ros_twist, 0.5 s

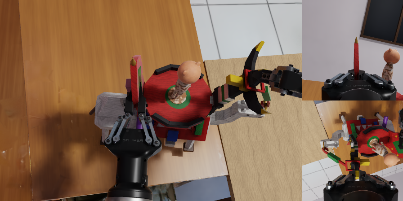R 510 -49 389, 51 20 -83, 10 95 29, 10. L 521 143 315, 99 -11 -2, -10 -98 19, 10. Camera 294 213 872, 34 -16 -93, -6 -99 14

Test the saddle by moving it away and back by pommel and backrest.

right_twist: {linear: {x: 0.001, y: -0.001, z: 0.001}, angular: {x: 0.00, y: 0.00, z: 0.00}}
right_gripper: {position: 0.000}
left_twist: {linear: {x: 0.000, y: 0.000, z: 0.000}, angular: {x: 0.00, y: 0.00, z: 0.00}}
left_gripper: {position: 0.000}
